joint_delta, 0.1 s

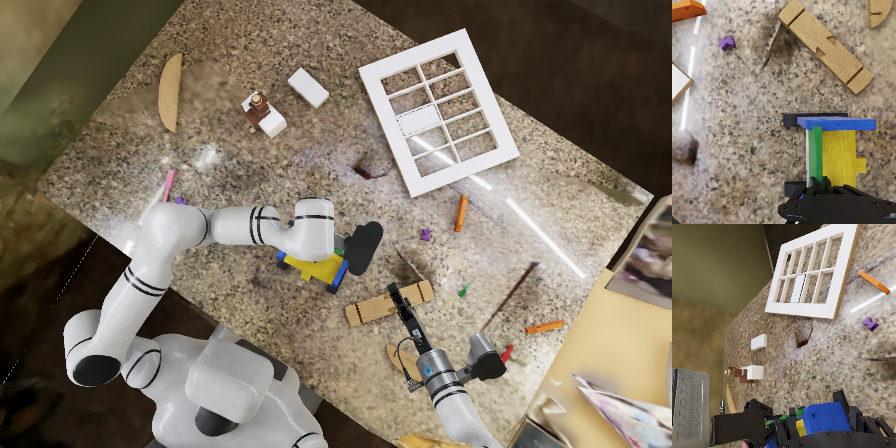R joints -6 46 -65 -123 -61 -59 234, 319 -187 247, 50 60 -63, -18 -63 -75, 61. L joints -105 -89 126 51 86 103 205, 342 3 157, 0 0 -100, -100 -5 0, 7. Camera 292 -54 1163, 10 5 -99, 48 -88 1

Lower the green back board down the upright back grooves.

R500500500500500500500501 L509495503509504492496493
